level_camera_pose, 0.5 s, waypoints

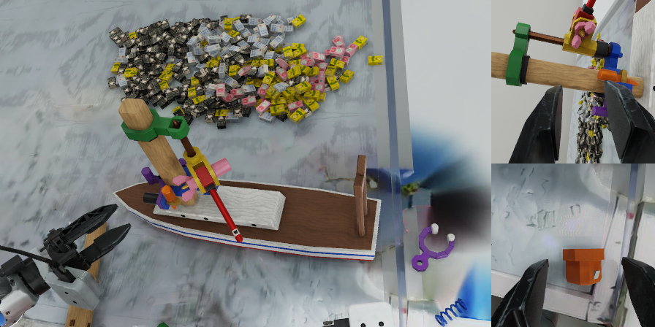R 16 683 166, -3 78 62, 100 1 3, 54. L -294 545 317, 78 9 62, 8 97 -23, 29. Camera 717, -17 81 56, 98 21 0
R504671292497578562600501503054 L427636329578509562508597477029

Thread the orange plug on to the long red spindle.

R504673293497578562600501503055 L427636329578509562508597477030
